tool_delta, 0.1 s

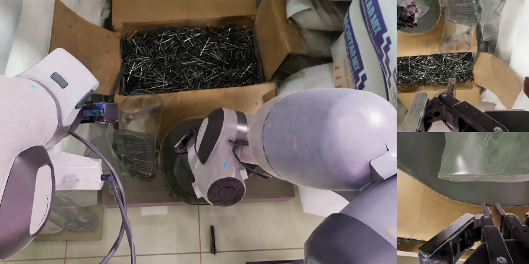R 1 834 335, -16 75 64, -92 12 -37, 12. L -202 529 252, -1 89 46, -100 0 -3, 88. Camera 1030, 1 93 37, 100 -1 0

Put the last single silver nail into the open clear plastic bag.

R462490448501499499542 L500500500500500500501
